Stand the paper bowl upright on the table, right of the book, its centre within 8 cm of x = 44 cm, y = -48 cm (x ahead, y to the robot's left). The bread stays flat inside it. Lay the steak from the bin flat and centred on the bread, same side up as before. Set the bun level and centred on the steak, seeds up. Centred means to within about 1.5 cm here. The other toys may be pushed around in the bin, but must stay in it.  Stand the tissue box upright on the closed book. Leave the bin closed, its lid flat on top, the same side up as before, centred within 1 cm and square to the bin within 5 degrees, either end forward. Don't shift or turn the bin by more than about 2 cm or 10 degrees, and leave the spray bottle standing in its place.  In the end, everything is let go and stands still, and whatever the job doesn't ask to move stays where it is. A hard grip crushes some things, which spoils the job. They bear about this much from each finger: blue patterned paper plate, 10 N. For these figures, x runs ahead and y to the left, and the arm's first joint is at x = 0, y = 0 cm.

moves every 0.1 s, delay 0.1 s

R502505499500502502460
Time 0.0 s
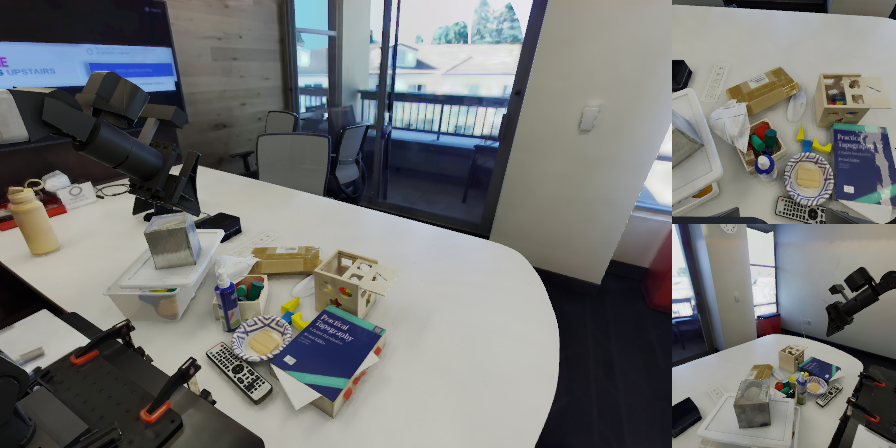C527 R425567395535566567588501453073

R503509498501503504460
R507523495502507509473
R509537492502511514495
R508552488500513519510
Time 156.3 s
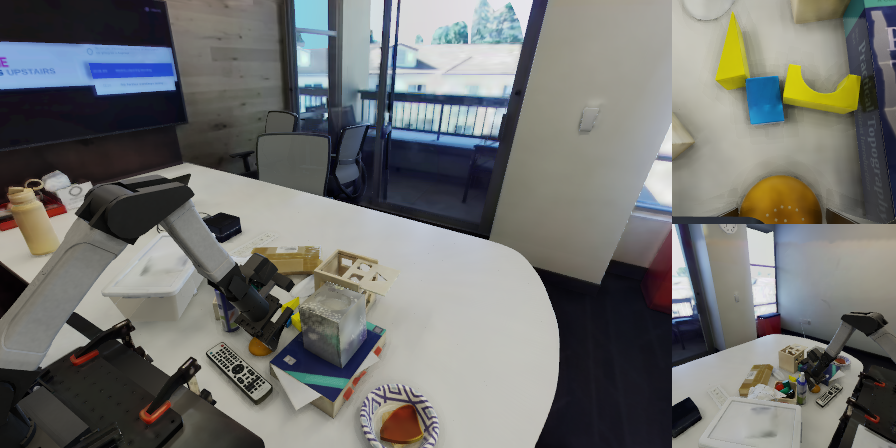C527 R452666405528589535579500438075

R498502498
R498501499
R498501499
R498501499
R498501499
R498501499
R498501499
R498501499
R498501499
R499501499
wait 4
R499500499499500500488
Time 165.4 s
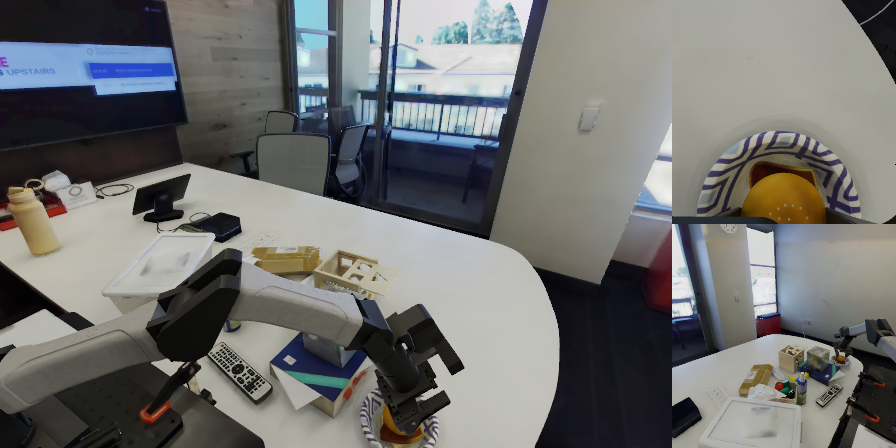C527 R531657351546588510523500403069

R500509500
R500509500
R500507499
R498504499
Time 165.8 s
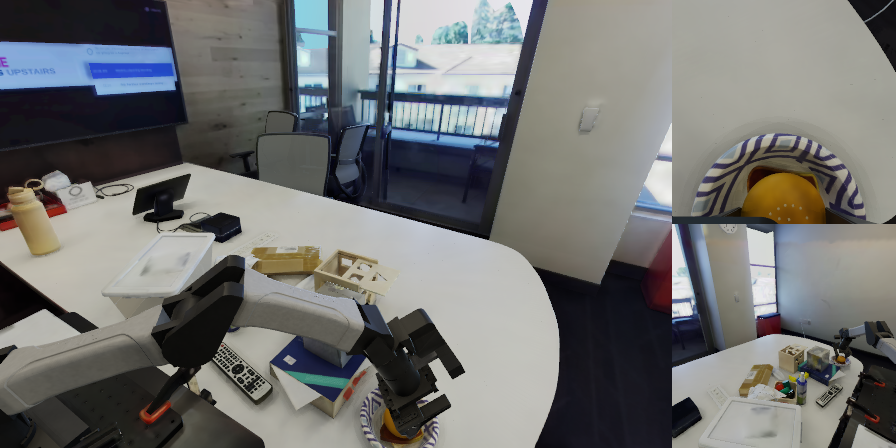C527 R531659351546588510523500403069

R498502499
hold
R498501499
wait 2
R499501500500500500514
R499500499500500500507
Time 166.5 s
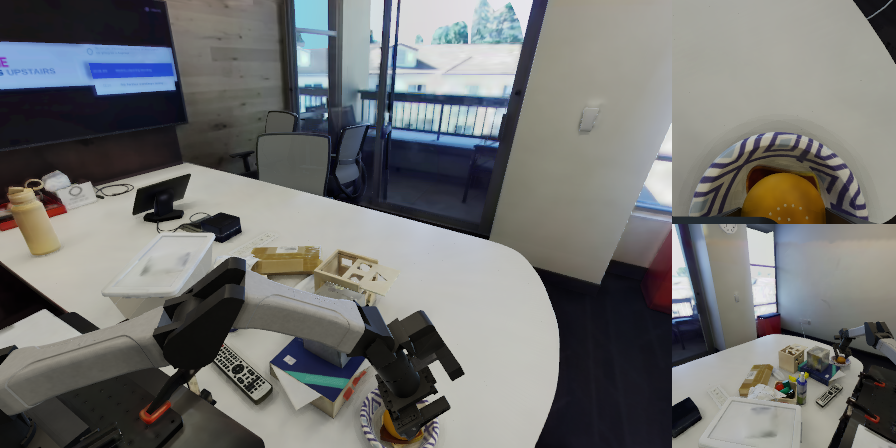C527 R531660351546588510523500403069

R499501500500500500505
R499500499
hold
R498501499
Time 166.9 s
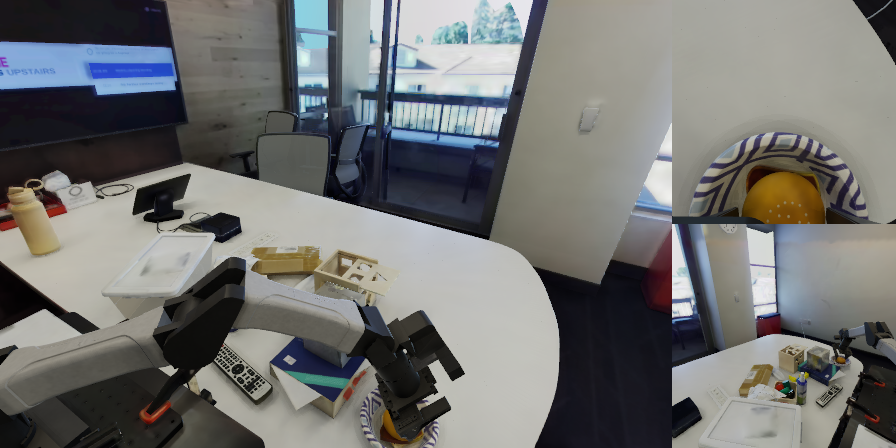C527 R531660351546588510523500403075

R498501499
hold
R502495500
R502495500
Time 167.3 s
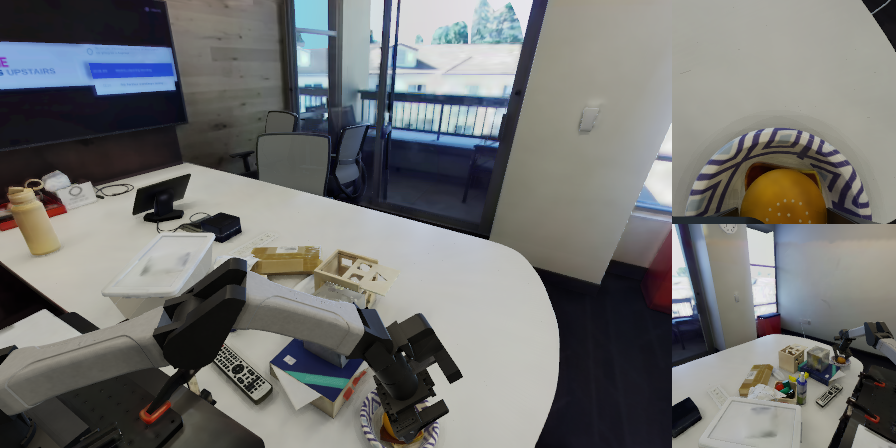C527 R530661351545589510523500403075

R502495500
R502495500
R502496500
R502496500
R502496501
R502496501
R502496501
R502496501
R502496501
R501496501
R502496501
R501496501
R501496501
R501496501
R501497501
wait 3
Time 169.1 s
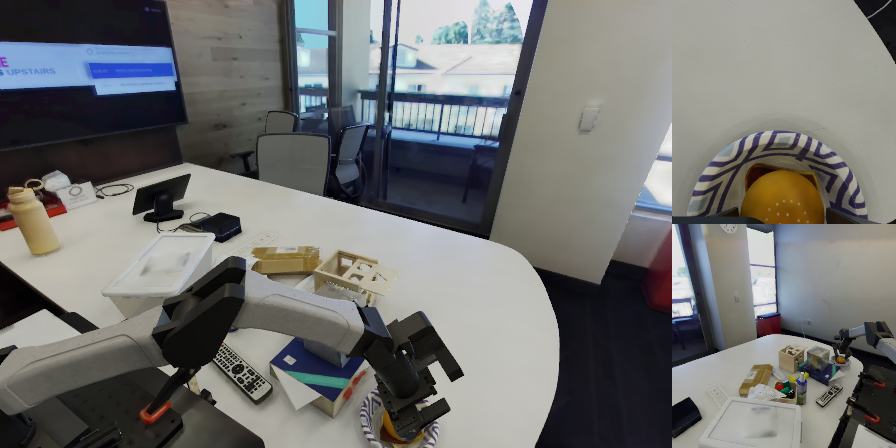C527 R531660351546588510522500403075

hold
R500498500
R501494500500500499500
R504483501501500497500
R507473502501500496500
R505464502501500496500
R501459501501500497500
R488457498500500500500
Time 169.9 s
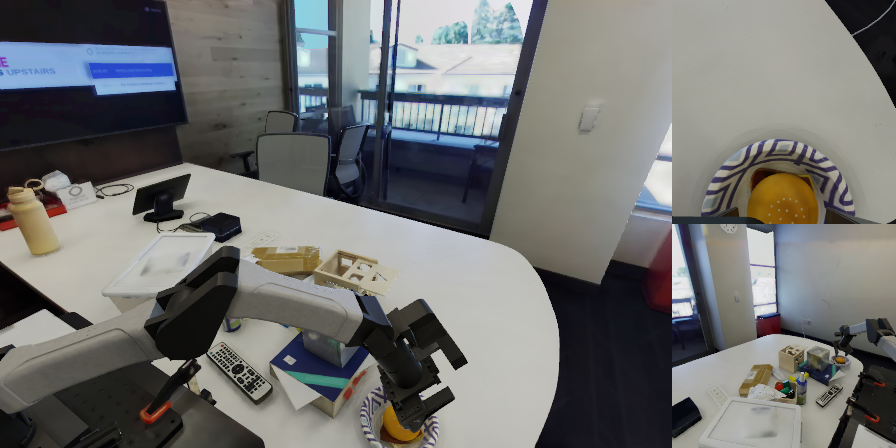C527 R533651351549586511522500403075

R478457495499500503500
R474462494499500505500
R476467495499500505500
R484483497499500503500
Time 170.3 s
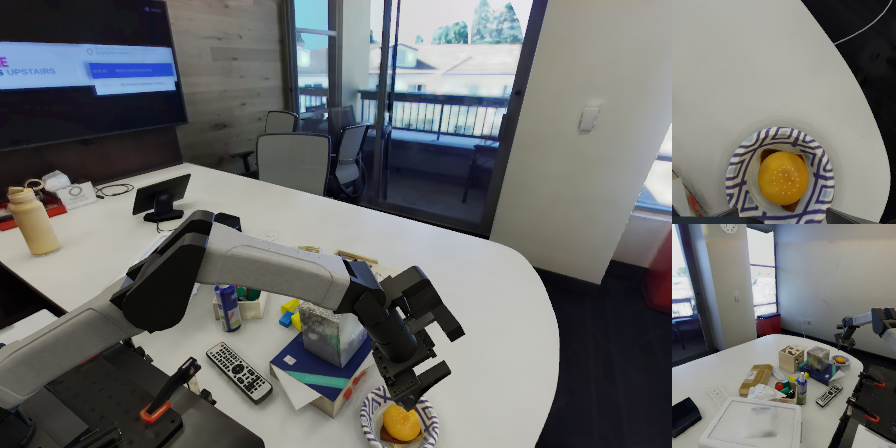C527 R527635350548587511522500403075

R490497498
R493508498499500503500
R494512499499500504500
R496511499500500503500
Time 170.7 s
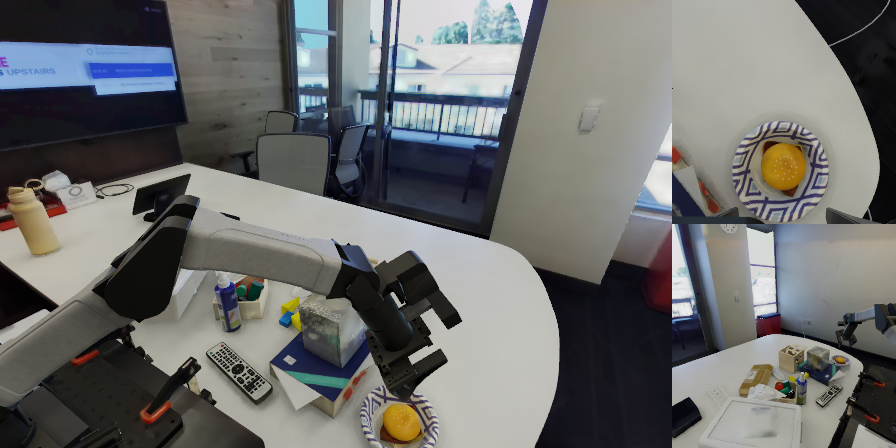C527 R525630349548587511522500403075

R496510499
R497510500
R497509500
R497509500
R498509500
R498508500
R498508500
R498508500
R498508500
R498507500
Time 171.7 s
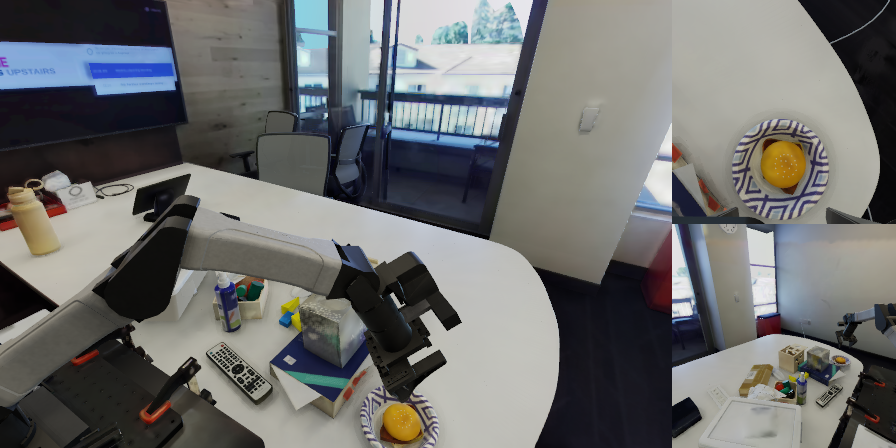C527 R525630349547588510522500403075

R499505500
R499502500
hold
hold
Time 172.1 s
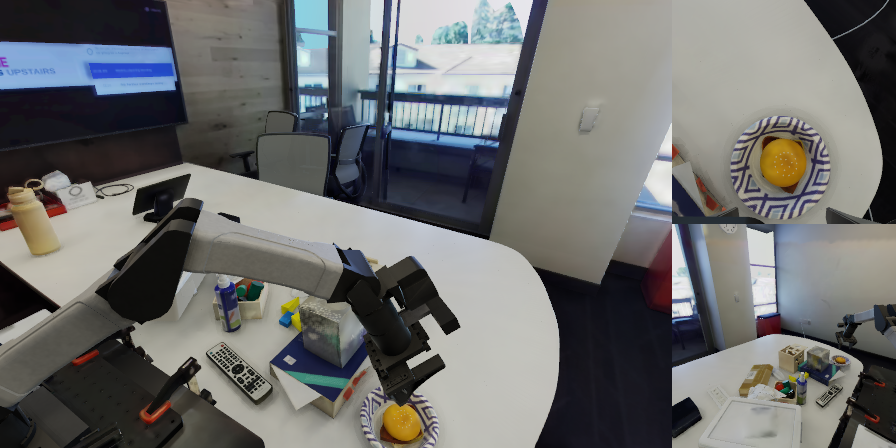C527 R524632349546588510522500403075

hold
hold
hold
hold
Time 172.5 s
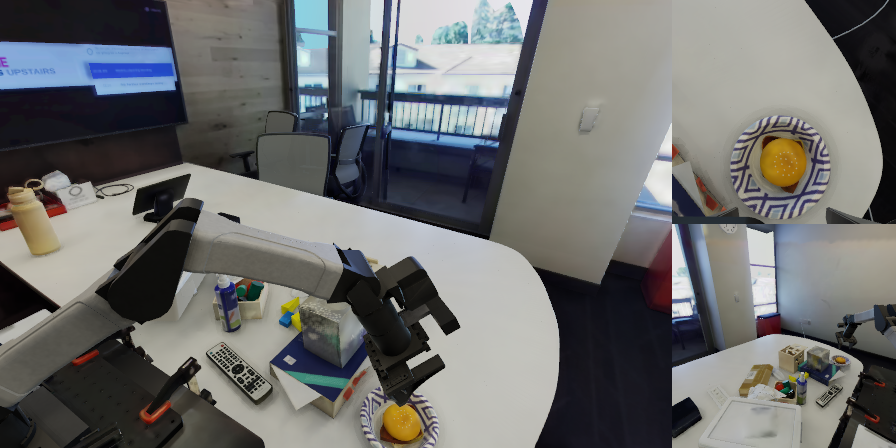C527 R524632349546588510522500403075

hold
hold
hold
hold
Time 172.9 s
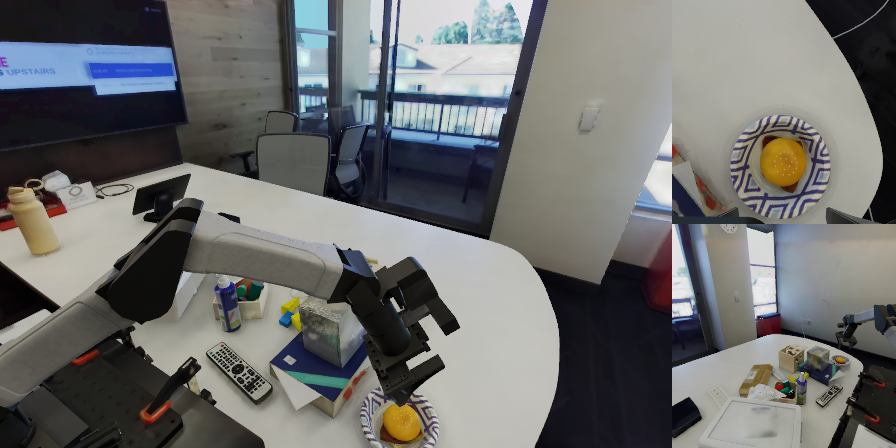C527 R524632349545589510522500403075

hold
hold
hold
hold
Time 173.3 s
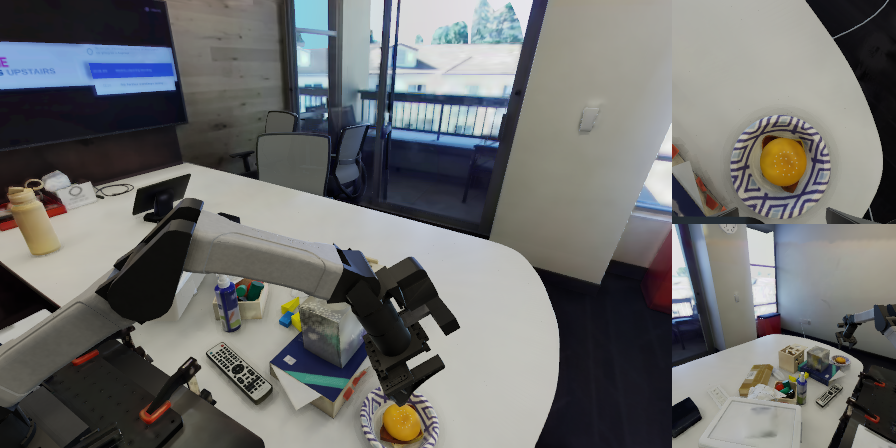C527 R524632349545589510523500403075

done
